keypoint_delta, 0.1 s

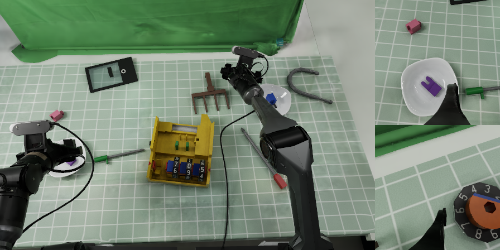R 201 823 607, 20 77 61, 95 0 -31, 82. L -327 664 266, -7 76 64, 99 0 12, 52. Camera 860, 0 90 44, 100 0 0

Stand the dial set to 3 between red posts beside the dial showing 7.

R506507505496499501504500498 L500500500504500501495500500
